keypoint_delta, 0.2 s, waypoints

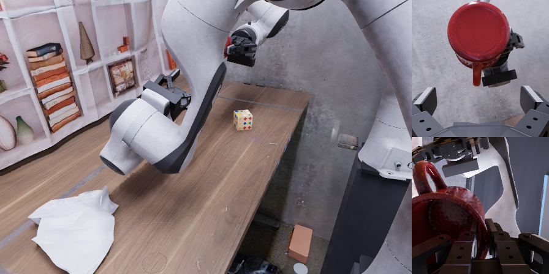R 63 194 849, -43 -1 -90, 90 11 -43, 8. L -40 265 785, 50 -32 80, 85 33 -40, 85. Camera 516, 0 49 87, 100 0 0

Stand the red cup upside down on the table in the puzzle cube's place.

R499499501507502496492500503 L500501500500500501500499500
